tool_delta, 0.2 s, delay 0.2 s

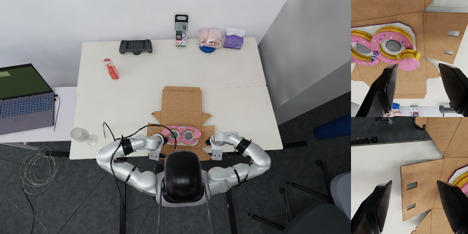R 200 951 157, 1 100 0, -100 1 4, 53. L -75 893 175, 8 95 30, -98 3 18, 52. Camera 1016, 0 95 31, 100 0 0

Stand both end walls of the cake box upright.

R499501500500499500499 L520540523496523491501
